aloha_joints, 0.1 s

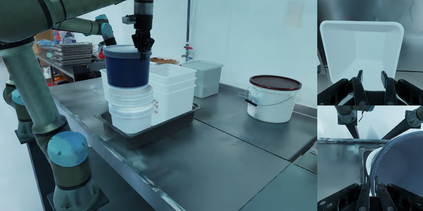R joints 90 -100 85 -75 -85 1, 402 -150 431, 0 9 -100, 0 100 9, 12. L joints 98 -75 85 -115 -102 10, 637 477 278, 25 -16 -95, 6 99 -15, 48. Camera -170 -956 611, 59 71 -38, 77 -64 0
[1.708, -1.302, 1.491, -2.000, -1.778, 0.172, 0.55, 1.569, -1.749, 1.481, -1.307, -1.487, 0.010, 0.13]

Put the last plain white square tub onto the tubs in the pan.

[1.802, -1.245, 1.475, -2.024, -1.815, 0.275, 0.55, 1.569, -1.749, 1.480, -1.307, -1.486, 0.010, 0.00]
